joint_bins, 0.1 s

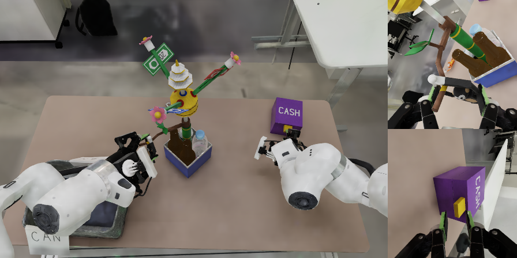R joints 17 -11 -7 -154 -132 150 60, 510 -356 86, 84 -21 -51, 50 -11 86, 33. L joints -10 -27 -17 -169 27 206 24, 410 114 219, 71 -50 -49, -68 -34 -65, 64. Camera 28 -5 952, 51 -2 -86, -2 -100 0

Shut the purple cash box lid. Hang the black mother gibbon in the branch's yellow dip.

128 128 128 128 128 128 128 96 123 129 135 128 133 126 127 252
